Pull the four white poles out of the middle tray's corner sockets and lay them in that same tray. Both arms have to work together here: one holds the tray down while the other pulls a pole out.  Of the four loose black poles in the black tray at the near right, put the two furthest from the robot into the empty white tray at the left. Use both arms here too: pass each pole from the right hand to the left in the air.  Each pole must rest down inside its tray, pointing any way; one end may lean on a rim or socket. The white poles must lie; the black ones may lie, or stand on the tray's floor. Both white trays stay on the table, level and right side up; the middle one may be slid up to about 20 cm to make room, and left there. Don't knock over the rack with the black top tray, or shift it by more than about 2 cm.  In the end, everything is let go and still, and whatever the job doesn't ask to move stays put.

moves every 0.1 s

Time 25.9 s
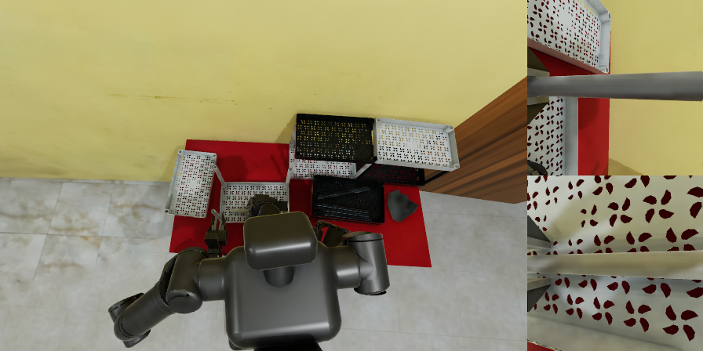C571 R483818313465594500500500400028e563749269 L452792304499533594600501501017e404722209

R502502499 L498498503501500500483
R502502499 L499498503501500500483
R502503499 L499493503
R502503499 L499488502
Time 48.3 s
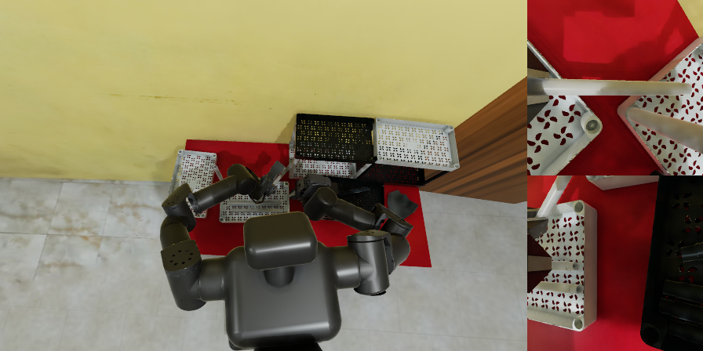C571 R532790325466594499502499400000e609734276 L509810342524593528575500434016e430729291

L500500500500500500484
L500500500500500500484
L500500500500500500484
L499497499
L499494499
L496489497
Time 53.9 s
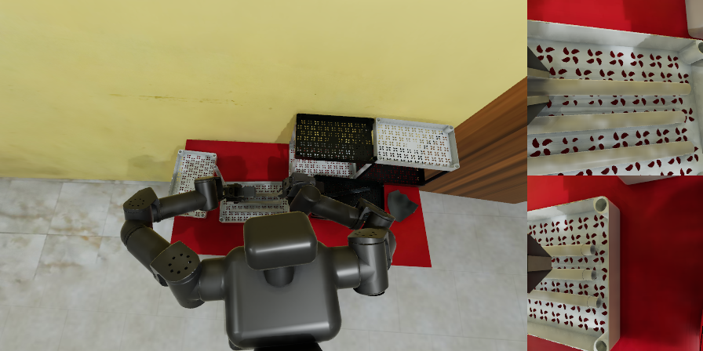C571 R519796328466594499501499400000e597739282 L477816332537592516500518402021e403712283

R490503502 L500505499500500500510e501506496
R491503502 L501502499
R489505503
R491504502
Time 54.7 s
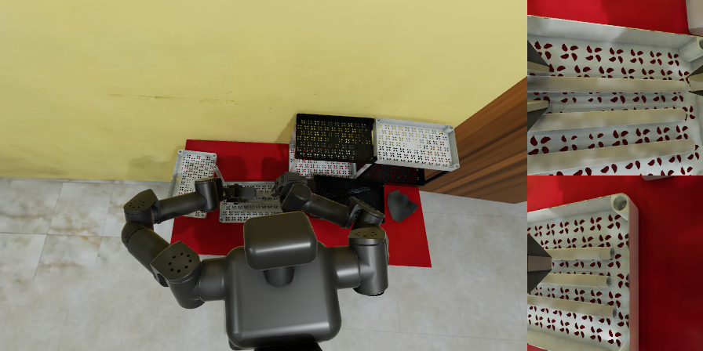C571 R512799330466594499501499400000e590740285 L477816332537591516500517402030e403713282

R492503503 L498487499501499500518
R490503503 L499485499501499499512
R493502502 L500490499
R493502502 L498490500501498499500
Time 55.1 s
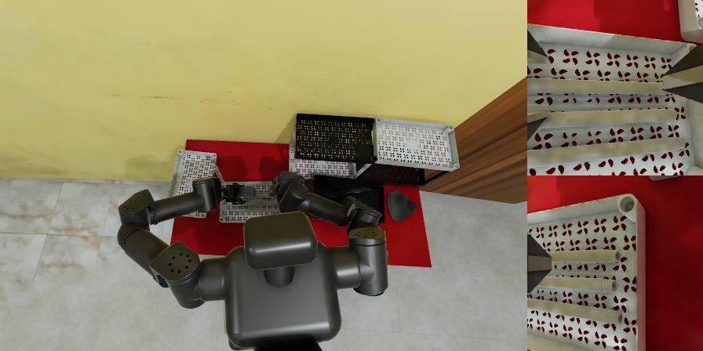C571 R509800331466594499501499400000e588741285 L477812331538591518502518402045e400711281

R492503502 L496488498502496498500
R491503502 L495486498503495497500
R493503502 L497490497502497497500
R491503502 L495491496504495495500
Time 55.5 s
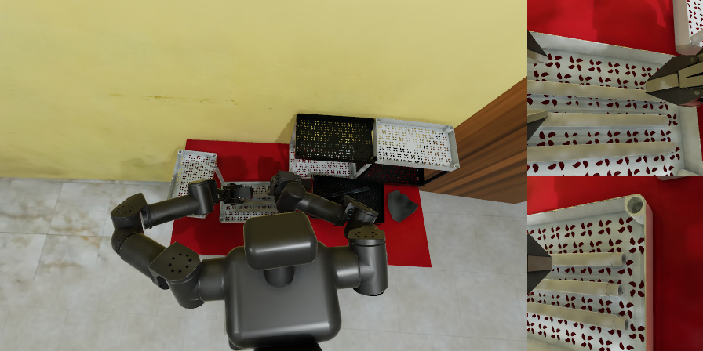C571 R506801332466594499500499400000e585741286 L475807331540588524508523403045e396709277

R490504503 L492490496506491493500
R490503502 L491493494504491494500
R490503502e489503499 L493492494504492493500
R488504503 L492490495506491491500
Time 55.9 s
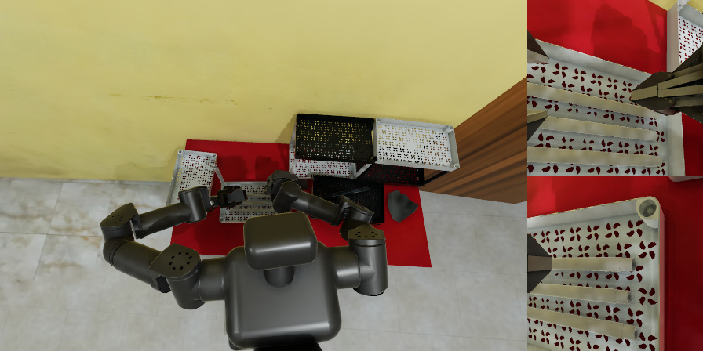C571 R503802333466594500501500400000e582742287 L473803330545582535521528406045e392708269

R490504502 L490493494505491492500
R491504503 L491493493504492492500
R489503504 L491491494505491491500
R490503503 L491493495504492492500
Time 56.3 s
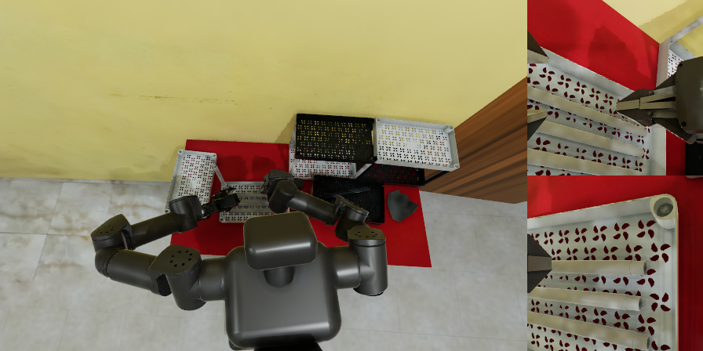C571 R499804334466594499501500400000e577742287 L469799328550572549539532414045e388705260

R490503503 L491494494504493492500
R489504502 L490492495505491490500
R489503502 L489495494504492492500
R489504502 L488495496504493491500
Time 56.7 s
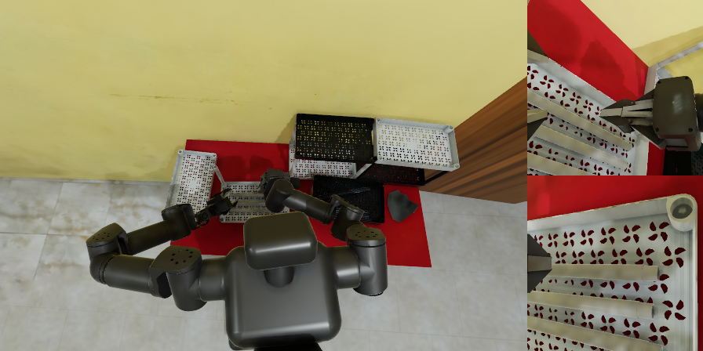C571 R496805336466594499500500400000e574742288 L466795327553560560552532421045e386704255

R488504503 L487494499505491488500
R490503502 L488499499503493492500
R492504502e495496507 L490501501503495493500
R491506502e494496507 L489497506505493490500
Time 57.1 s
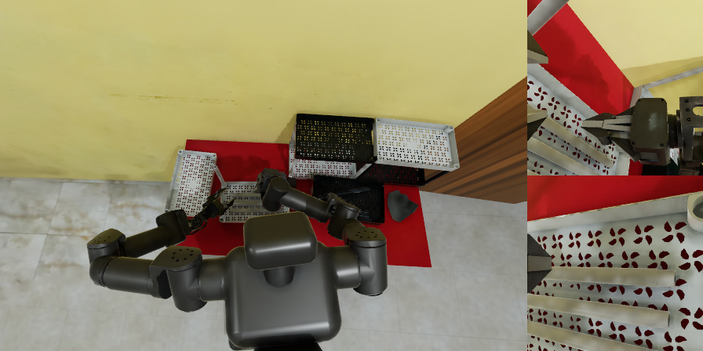C571 R492807336466594499501499400000e571742289 L462793328554550568563529428045e386705252

R493505503 L489500505504494491500
R493508501 L490501506503495491500e505513495
R494511500 L489499508504494489500e507516496
R495510500 L490499507504494490500
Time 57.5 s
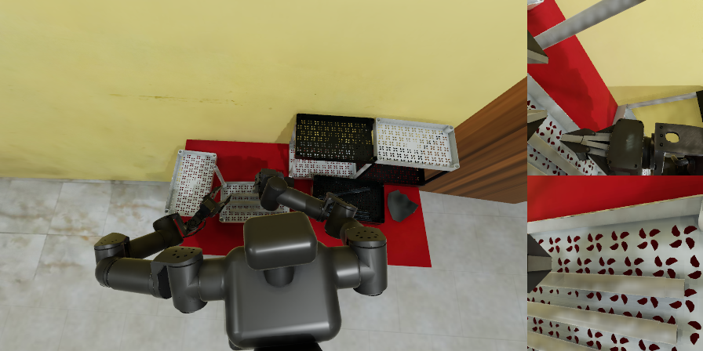C571 R490810338466594500501500400000e568742290 L458791331555536575573523436045e388710251

R496509499 L490500506504495491500
R497509500 L491499506504496491500
R497509499e498498503 L491500505503496492500
R497508499e498498504 L493500505503496493500
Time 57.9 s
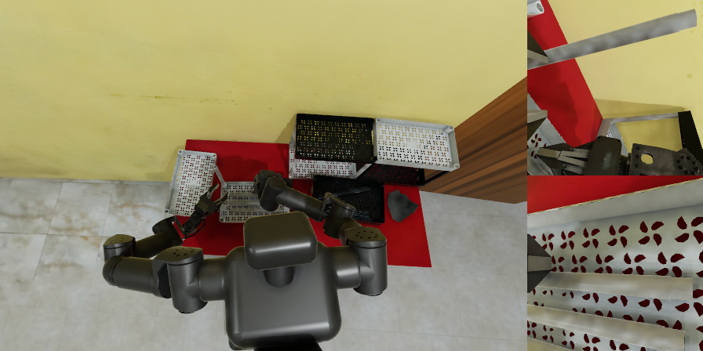C571 R489814338466594499501499400000e567742290 L454790334554524581580516442045e391716252

R499505501 L494500505503497494500
R499505500 L494500504503498494500
R498504499 L495499504502498495500
R497504499 L495500503502498495500
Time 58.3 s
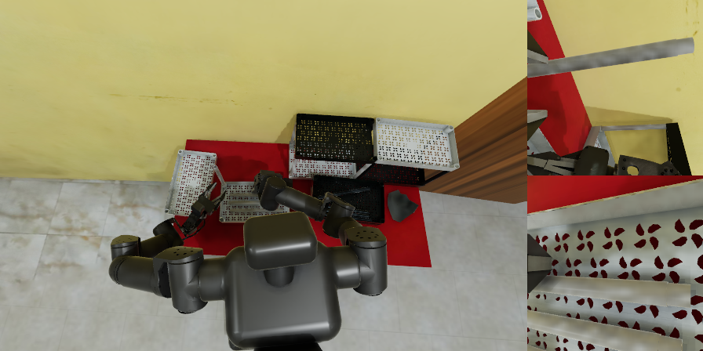C571 R489816338466594500501500400000e566741291 L452790336553517583583512445045e394720252

R498503499 L496499503502499495500
R498503499 L496500503502499496500
R498503499 L497499503502498497500
R498503498 L497500502501498496500
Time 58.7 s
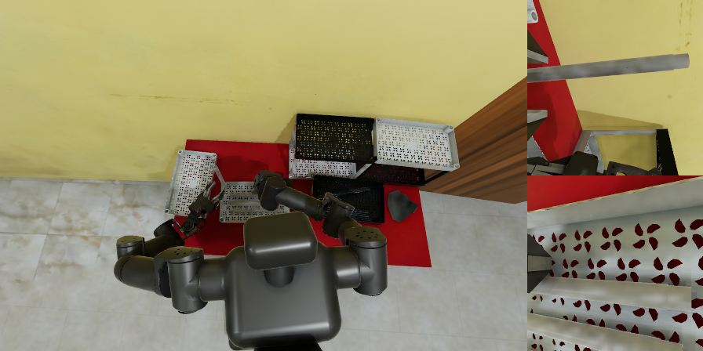C571 R489817338466594500501500400000e566741291 L451789337552510585585507448045e397723253

R498502498 L496499503501499496500
R498502498 L496499503502499496500
R498502499 L496499503502499496500
R498503499 L497500502502499496500
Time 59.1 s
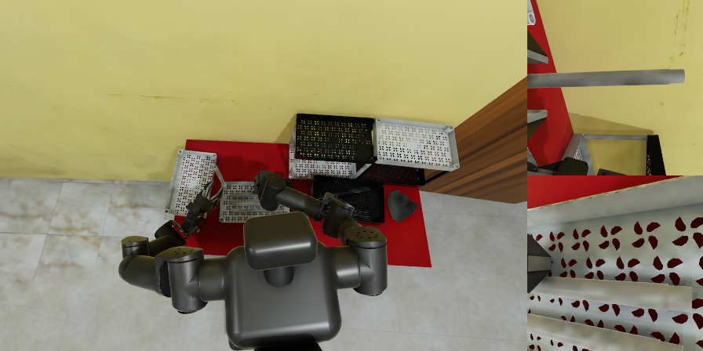C571 R489817338466594500501500400000e566741290 L449789338551505586586503449045e399726253

R498503499 L496499503502498496500
R499503498 L497500503502499496500
R500503498 L497499502502499496500
R500503498 L498500501
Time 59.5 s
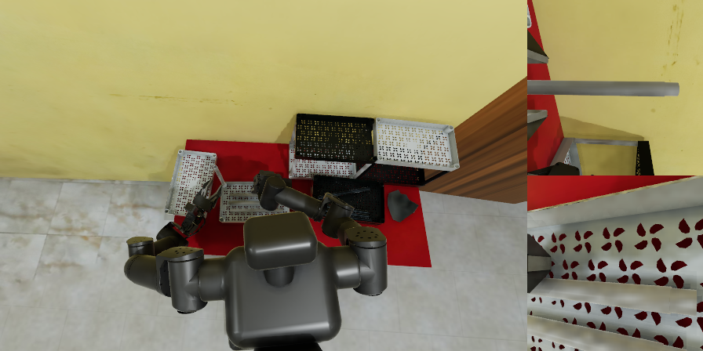C571 R488817339466594500501500400000e565741290 L448788339549500587587500451045e402730253

R500503498
R500503497
R500503497
R501503497
R501503497
R500503497
R500503497
R500503497
R501503497
R501503497
R500503497
R500503497
R500503497 L503500504
R501503497 L505501508499500501500
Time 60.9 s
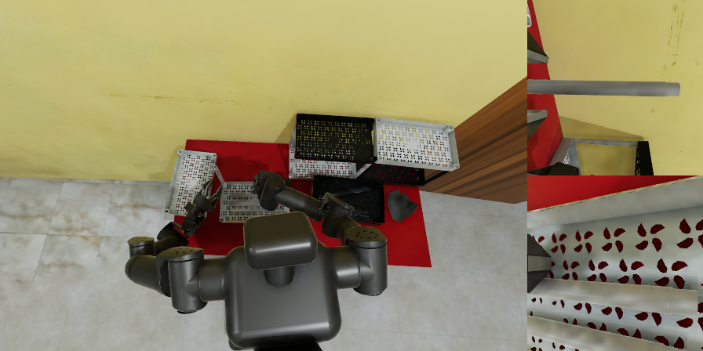C571 R488817339466594500501500400000e565741290 L449789340549500587587500451045e403730254

R501503497 L508501515
R500503497 L511500520500500501500
R500503497 L511499518
R500503497 L507499513500500501500
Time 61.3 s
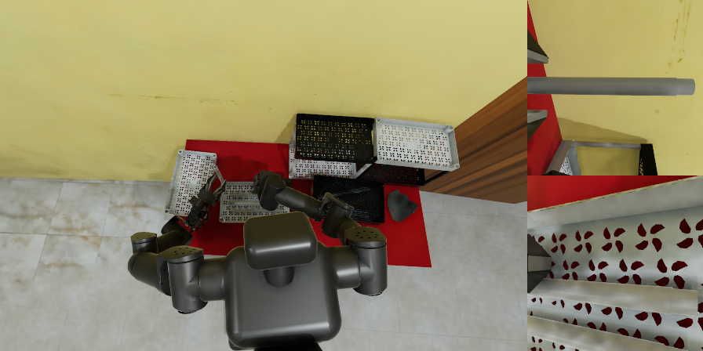C571 R488817339466594500501500400000e565741290 L452789346549501587587501451045e404731257

R501503497 L503500507500500501460
R501503497 L501499503500500501460
R500503497 L501500501500500500467
R500503497 L500500500500500500483
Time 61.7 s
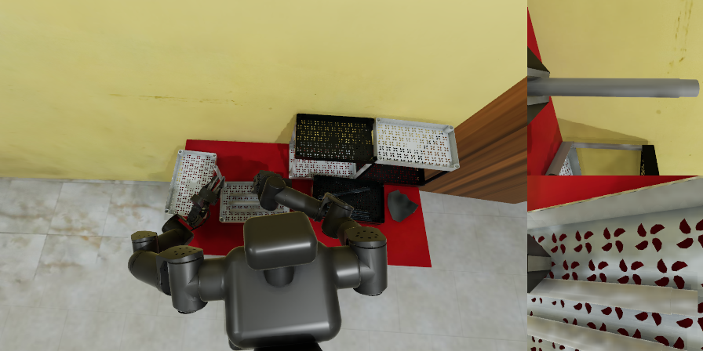C571 R488817339466594500501500400000e565741290 L453789348549502587587501451017e404731257

R501503497 L500500500500500500483
R501503497 L500500500500500500483
R500503497 L500495500
R500503497 L500490500
R501503497 L501484500
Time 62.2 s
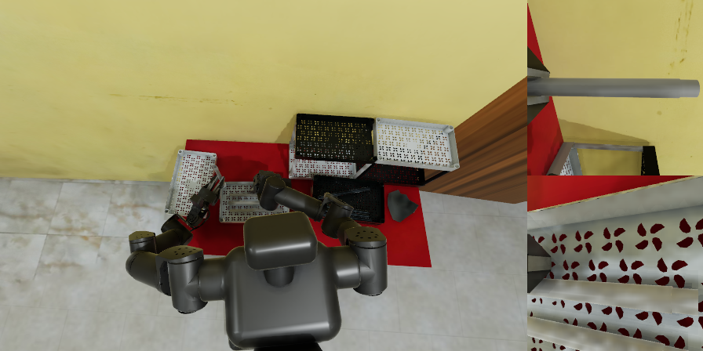C571 R488817339465594500501500400000e565741290 L452788347549503587587501451017e403730257

R502504497 L502479501
R503505497 L503476502
R503505497 L503477502
R502504497 L502479501
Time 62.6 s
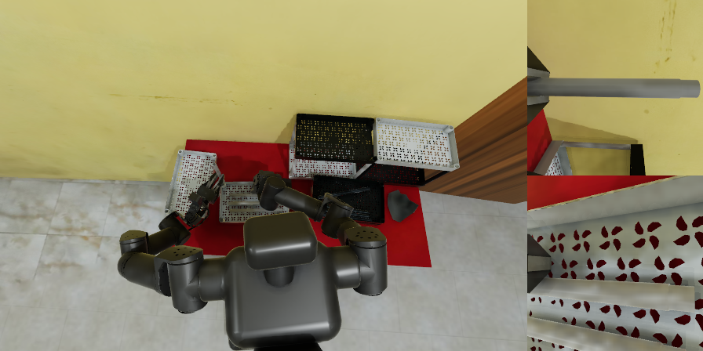C571 R488818339466594500501500400000e565741290 L453780347549502587587501451017e398724256

R502503497 L500482500
R502503497 L500487501
R502503497 L500493501
R502503497 L500497500e499500495
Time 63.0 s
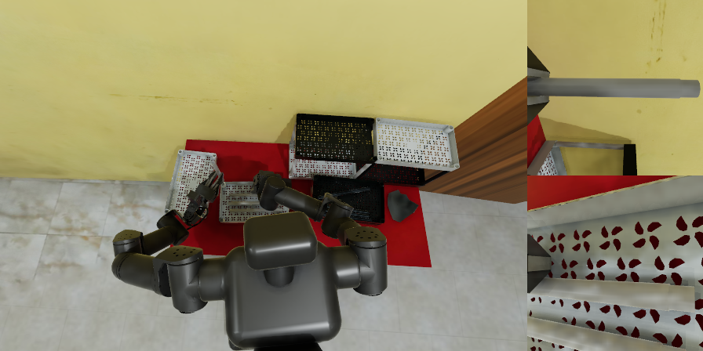C571 R488817339466594500501500400000e565741290 L453775348549501587587501451017e395721255

R502503497 Le500501495
R502503498
R501503498
R501503498
R502503498
R502503498
R501503498
R501503498
R502503498
R502503498
R501503498
R501503498
R502497498 L503504499498501505490
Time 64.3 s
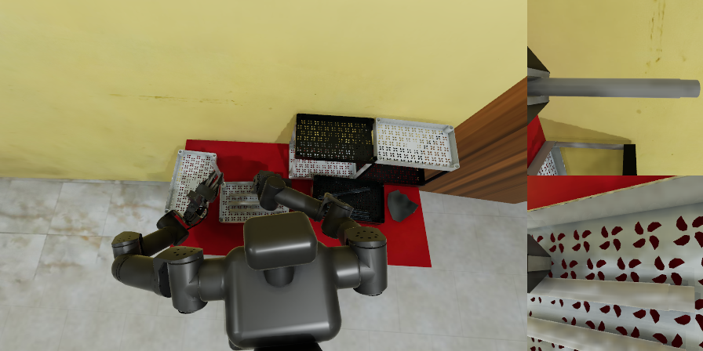C571 R488817338466594500501500400000e565741290 L454776347549503587587502451017e395720254

R502491498 L506507498495501510490
R500488499 L506504499496500509490
R500486501 L508504499496501509490
R503485501 L509507498494501510490
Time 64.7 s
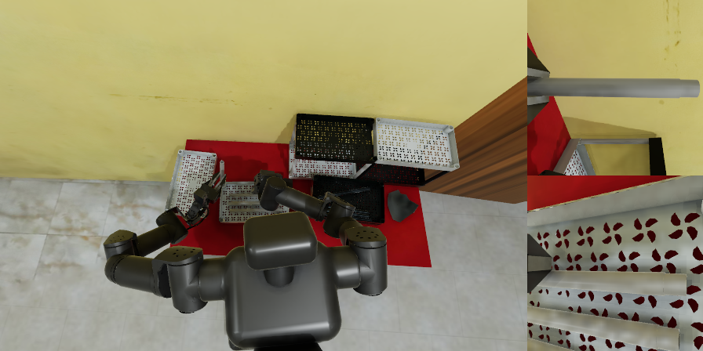C571 R489814337466594499501499400000e567741291 L456779347549515586586510449017e392716254

R504485501 L508505498495501510490
R505486500 L509505498495502510490
R508487500 L508506498494502510490
R510488500 L508505498495502510490
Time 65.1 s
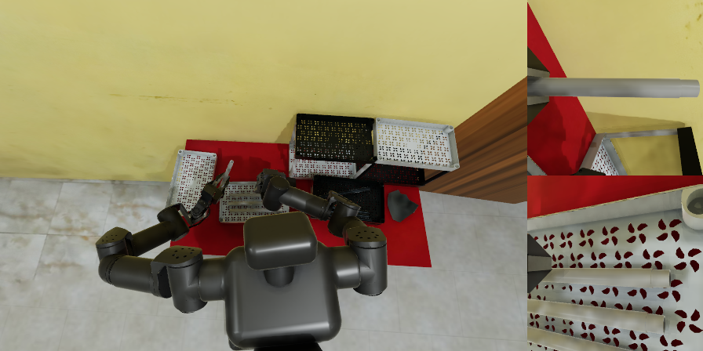C571 R493809337466594499501499400000e571741291 L459783346547532582582520446017e389711254

R506492500500500501500 L506502499497501507490
R506492499 L506503499497501507490
R508490499 L507506498495502509490
R510489500 L509505498495503509490
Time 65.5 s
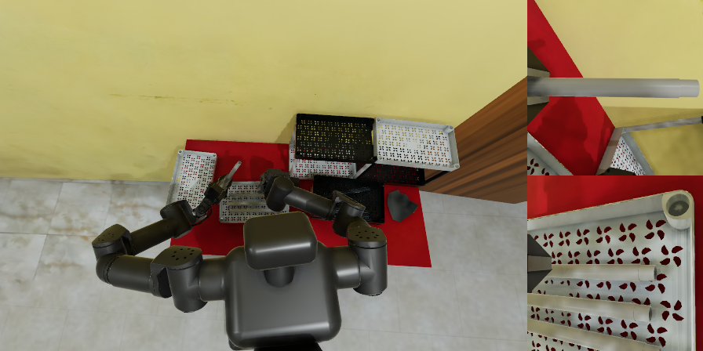C571 R496806336466594498501499400000e576741291 L462785345544543579577526442017e388709255

R506492500 L506502500497502506490
R506492500 L506503499496502506490
R508490499 L508507498494503509490
R511489500 L510505498494504509490
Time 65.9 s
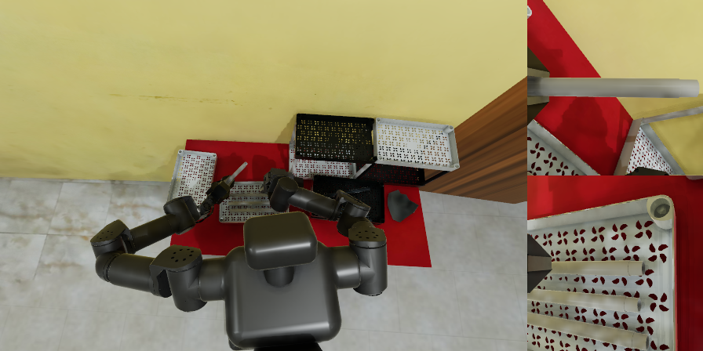C571 R499804335466594498501498400000e579740291 L463788344541552574573531438017e388708257

R507492500 L508502499497503505490
R507492500 L507503499497503506490e503504503
R509491498 L508508498494504509490
R511490499501501501500 L511505499494504508490
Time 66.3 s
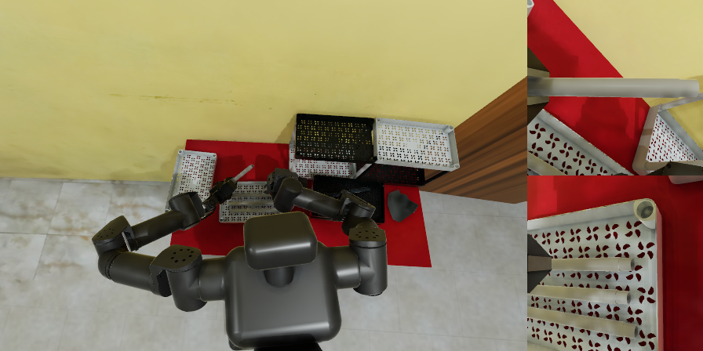C571 R504800334466594499501499400000e584739290 L466791342538564567565534432017e389709260

R506492499 L508501501497502505490
R506493498 L507503501497503505490
R509493496 L507507499494504508490
R512493496 L509507499494505509490
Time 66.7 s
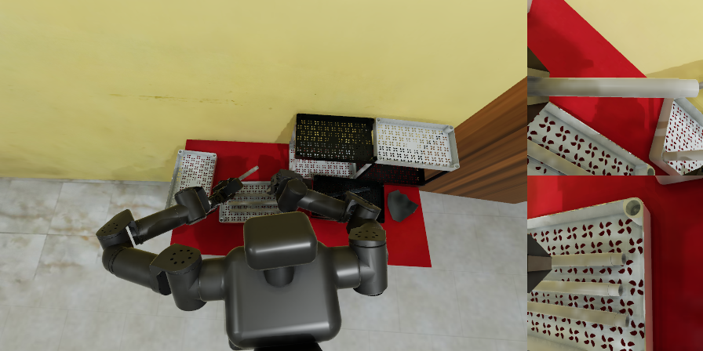C571 R507798332465594499500499400000e587739289 L468793342534571562559535427017e391710264

R507494498 L508503500496504505490
R506494498500500501534 L506505500496504505490
R509493496500500501534e509502491 L506508499494505507490
R512492495500500501526e511501489 L508508499494505508490
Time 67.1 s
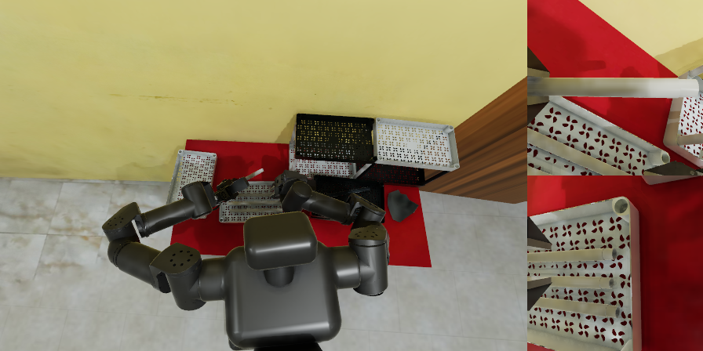C571 R512796330465594499500499400030e592739287 L470796341530580553549535420017e394711270

R506494496500500501508 L505505500496503506490
R506494497 L506506500495504505490
R509493496 L505508499493505507490
R512493495 L507508500494506508490
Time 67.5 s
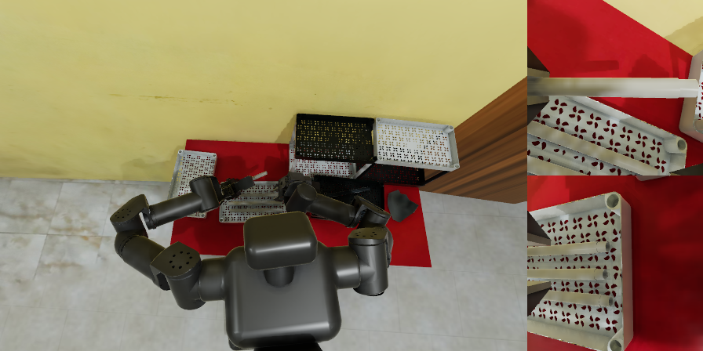C571 R515794328465594499500499400034e595738284 L472799341524587544540532414017e398712277

R507494497 L506505500496504505490
R507494497 L505506500495504505490
R509493496 L505509499493505507490
R512493496 L507509500493506507490
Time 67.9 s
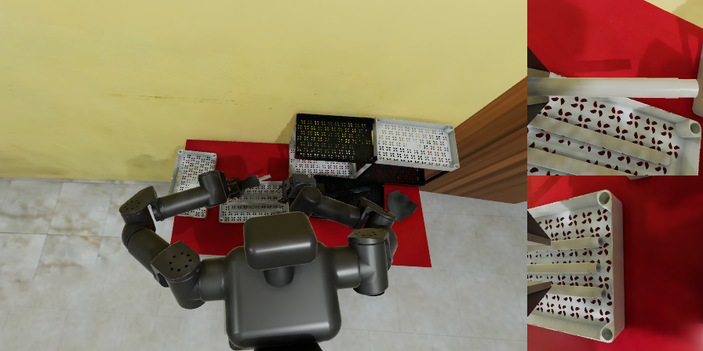C571 R519793326465594499500499400034e599738283 L474802340520591535533528410017e403713283

R507494497e507501491 L504506500496504505490e512503511
R507494497e507501490 L503506501496504505490e512502511
R507494495500500502500 L506508498493506506490
R511493495 L507508500493507507490
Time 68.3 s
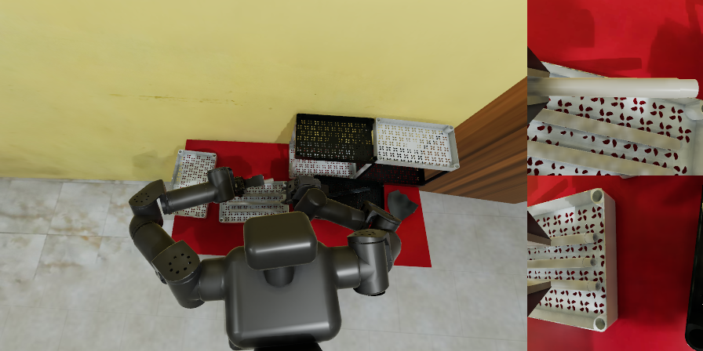C571 R523791324464593499500498400034e602737279 L476805339515595526524522405017e409713289

R508494497 L504506501495504505490
R507494497 L503507500495504505490
R509493496 L503509499493506506490
R511493495 L504509500492507506490
